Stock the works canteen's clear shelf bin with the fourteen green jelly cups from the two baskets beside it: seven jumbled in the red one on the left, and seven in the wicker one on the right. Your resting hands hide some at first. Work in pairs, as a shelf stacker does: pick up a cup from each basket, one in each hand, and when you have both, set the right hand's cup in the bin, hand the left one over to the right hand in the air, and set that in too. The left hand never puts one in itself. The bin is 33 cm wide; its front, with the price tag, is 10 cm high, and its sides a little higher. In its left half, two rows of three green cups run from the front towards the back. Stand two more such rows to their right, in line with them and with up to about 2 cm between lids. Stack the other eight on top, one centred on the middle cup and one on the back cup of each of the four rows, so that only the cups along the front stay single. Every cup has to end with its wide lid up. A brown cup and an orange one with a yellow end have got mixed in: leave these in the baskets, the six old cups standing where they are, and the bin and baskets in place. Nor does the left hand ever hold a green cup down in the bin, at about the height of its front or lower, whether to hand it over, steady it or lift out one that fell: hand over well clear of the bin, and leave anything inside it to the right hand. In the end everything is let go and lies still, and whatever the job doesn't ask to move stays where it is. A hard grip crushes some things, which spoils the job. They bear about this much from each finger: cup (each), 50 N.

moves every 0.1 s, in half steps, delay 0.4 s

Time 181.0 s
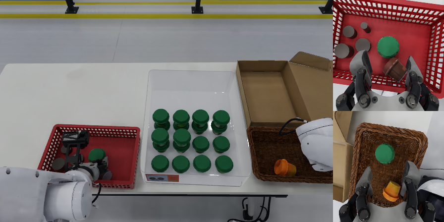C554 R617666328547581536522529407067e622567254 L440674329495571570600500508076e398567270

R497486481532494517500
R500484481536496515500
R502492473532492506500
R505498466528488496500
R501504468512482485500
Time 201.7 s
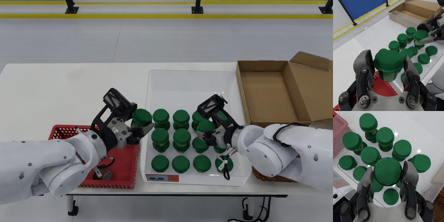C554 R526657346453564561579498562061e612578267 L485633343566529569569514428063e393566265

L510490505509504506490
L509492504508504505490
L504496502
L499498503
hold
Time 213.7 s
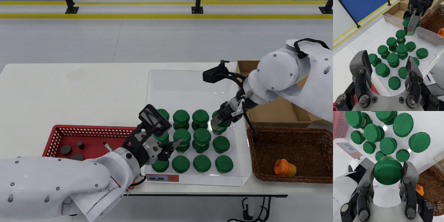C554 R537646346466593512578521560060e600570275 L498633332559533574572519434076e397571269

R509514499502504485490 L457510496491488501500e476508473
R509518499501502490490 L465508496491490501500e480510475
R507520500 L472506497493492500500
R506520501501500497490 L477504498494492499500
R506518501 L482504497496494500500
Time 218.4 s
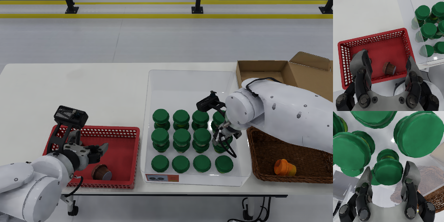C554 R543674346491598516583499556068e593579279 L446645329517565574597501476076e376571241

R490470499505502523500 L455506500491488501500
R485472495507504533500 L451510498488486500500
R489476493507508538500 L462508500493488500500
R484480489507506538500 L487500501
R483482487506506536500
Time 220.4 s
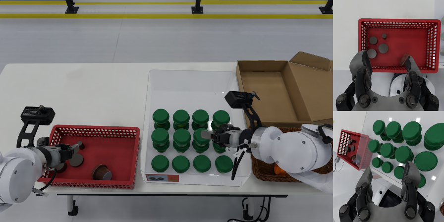C554 R529646337447563556585544530067e622586254 L426649328503576565600499496076e374571234

R480480491505502482500
R487484494504502483500
R495486496504506476500
R487482491506502475500
R489484493506502475500
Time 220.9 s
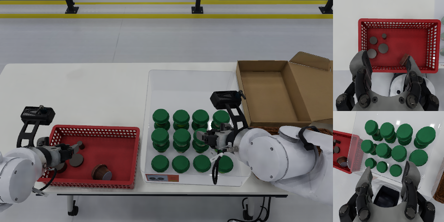C554 R525642334463570562593525527067e617583261 L426649328503576565600499496076e374571234

R491486494506504472500
R503482505508502476500
R514486510506500484500e469432510
R510494505
R505494504
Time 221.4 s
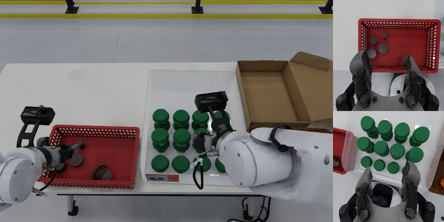C554 R522640332482574565597504523067e608572269 L426649328503576565600499496076e374571234

R502496503
R501496502
R501496502
R501496502
R501496502
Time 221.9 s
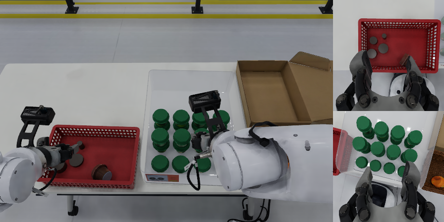C554 R523640332485574566597499523067e602561272 L426649328503576565600499496076e374571234

hold
hold
hold
hold
hold
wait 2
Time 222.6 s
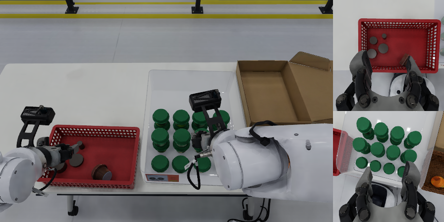C554 R523639333485574566597499523067e602560272 L426649328503576565600499496076e374571234

hold
hold
hold
hold
hold
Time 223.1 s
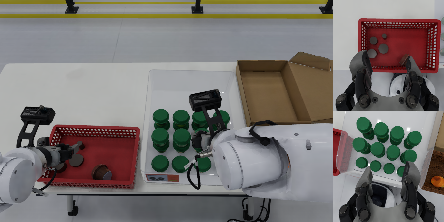C554 R523639333485574566597499523067e602560272 L426649328503576565600499496076e374571234

hold
hold
hold
hold
hold
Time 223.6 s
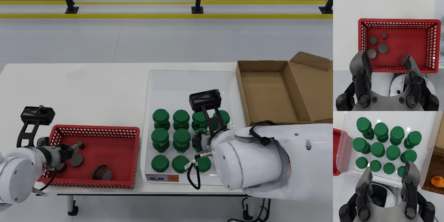C554 R523639333485574566597499523067e602560272 L426649328503576565600499496076e374571234

done
